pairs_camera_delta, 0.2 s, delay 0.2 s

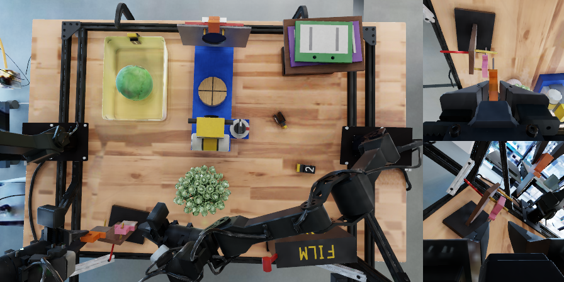R -173 231 595, -91 -1 41, -22 -83 -50, 24. L -291 218 518, 37 -1 93, 5 -100 -4, 12. Camera 737, -2 -3 -100

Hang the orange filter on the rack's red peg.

R: position x=+0 y=+0 z=+0 grip=+1 | L: position x=+3 y=+27 z=-6 rotation rx=-2.8 ry=+0.8 rz=+0.0 grip=-12
